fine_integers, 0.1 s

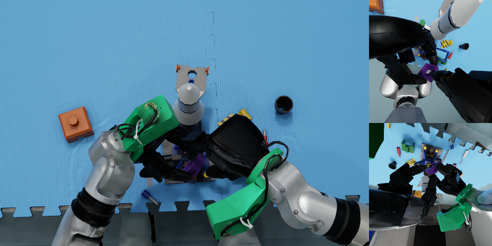R 264 -15 198, 4 40 -91, 62 71 34, 28, tips -3 65 134, -3 100 132, -43 38 56. L 263 2 170, -63 -71 -33, -74 41 54, 39, tips 9 -62 135, 7 -105 135, -37 -38 67. Camera 79 29 1040, 29 -2 -96, -7 -100 0
26359,-1473,19800,-9939,-28084,-6088,2832,-275,6468,13408,-340,10019,13227,-4285,3841,5622,26301,237,16965,12645,-14294,1650,3936,892,-6158,13454,745,-10549,13514,-3749,-3759,6666

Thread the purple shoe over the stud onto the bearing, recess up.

26487,-1076,18988,-9962,-28092,-6061,3578,-275,6473,13407,-320,9941,13208,-4285,3842,5618,26290,243,16953,12646,-14289,1649,0,893,-6161,13452,735,-10587,13524,-3749,-3759,6664
